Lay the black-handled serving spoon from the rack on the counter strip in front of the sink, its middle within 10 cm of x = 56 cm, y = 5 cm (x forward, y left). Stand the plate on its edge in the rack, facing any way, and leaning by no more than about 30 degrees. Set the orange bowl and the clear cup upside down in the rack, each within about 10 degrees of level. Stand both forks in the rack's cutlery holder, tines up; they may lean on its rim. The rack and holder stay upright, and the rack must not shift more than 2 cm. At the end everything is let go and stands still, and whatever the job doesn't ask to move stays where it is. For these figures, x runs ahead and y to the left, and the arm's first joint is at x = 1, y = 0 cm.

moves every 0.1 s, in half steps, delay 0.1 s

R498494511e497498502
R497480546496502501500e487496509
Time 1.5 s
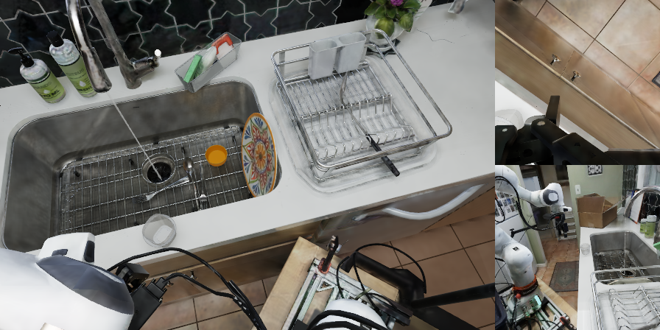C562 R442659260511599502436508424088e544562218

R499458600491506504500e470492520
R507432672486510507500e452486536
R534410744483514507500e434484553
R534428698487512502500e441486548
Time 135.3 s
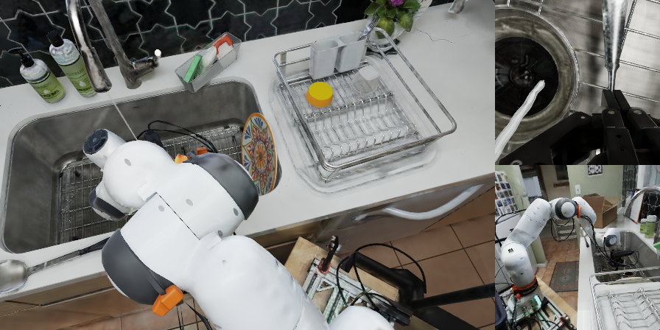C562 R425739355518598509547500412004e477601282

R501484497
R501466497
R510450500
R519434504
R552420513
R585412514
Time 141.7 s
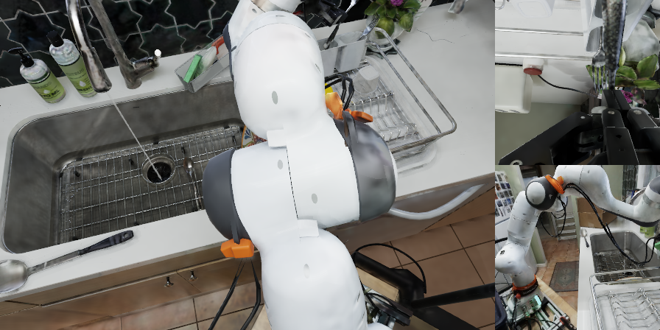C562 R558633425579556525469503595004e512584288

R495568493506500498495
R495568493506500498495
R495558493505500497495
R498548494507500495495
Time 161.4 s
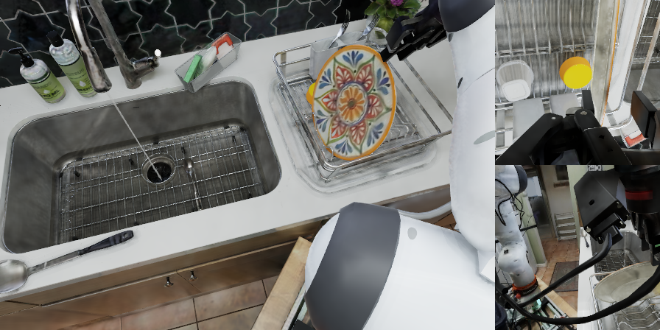C562 R569613371470594517408476469039e535563253

R521420517499502491500
R517436518499502491500
R514464517497502492500
R513482515497502492500
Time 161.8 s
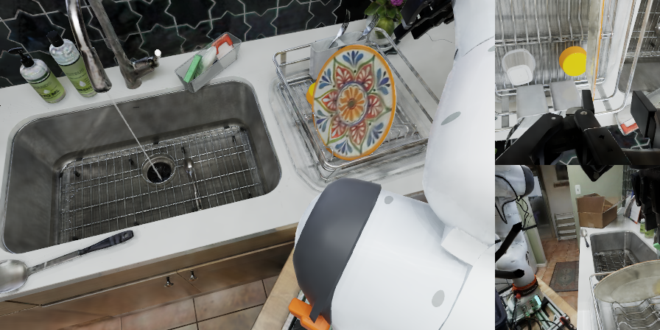C562 R570601371470594518408476469039e534564258

R513494515497502492500
R512498514498502494500
R510496515500502493500
R511494512
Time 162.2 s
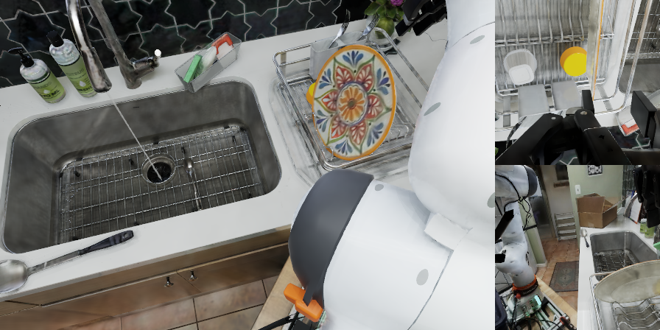C562 R571600372471594517408477470039e533565261

R510494510
R507496507
R503498505
hold
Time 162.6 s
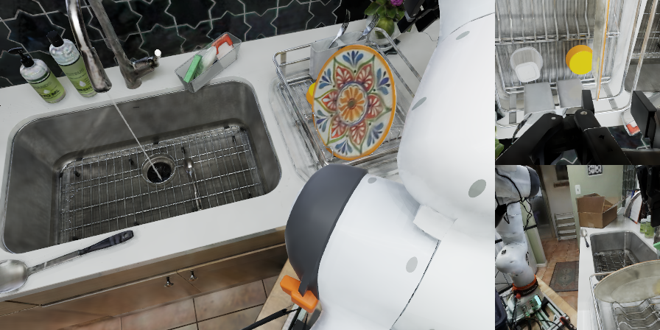C562 R572600373474595517407479470039e532565262

hold
hold
hold
hold
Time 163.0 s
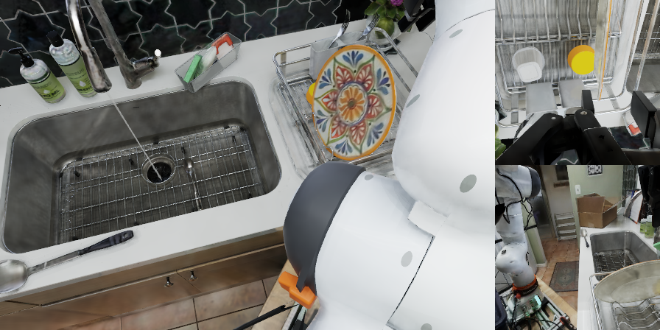C562 R572600374474595517407480471039e532566263

hold
hold
hold
hold
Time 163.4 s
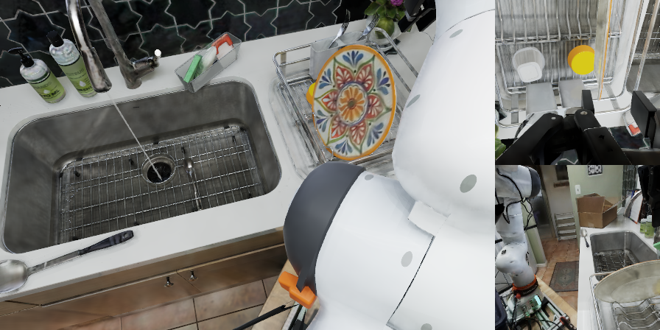C562 R572600374474595517407480471039e532566263

hold
hold
hold
hold
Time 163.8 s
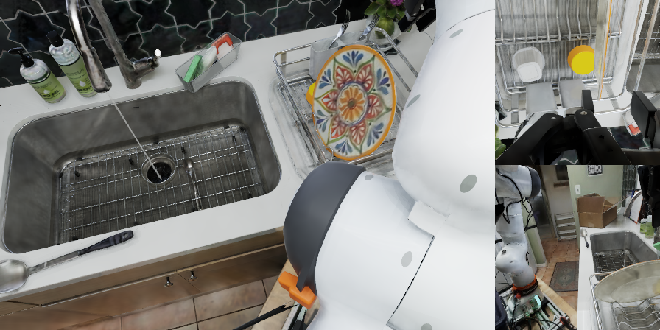C562 R572600374474595517407480471039e532566263

hold
hold
hold
hold
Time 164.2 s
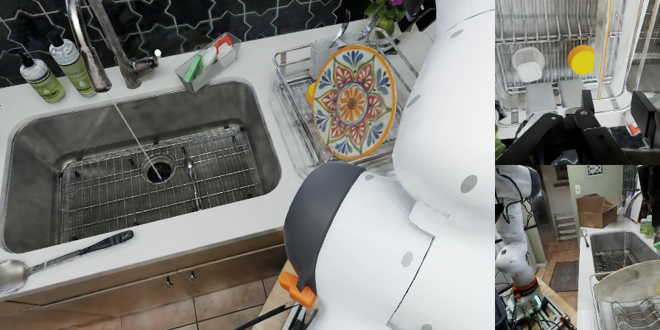C562 R572600374474595517407480471039e532566263

done
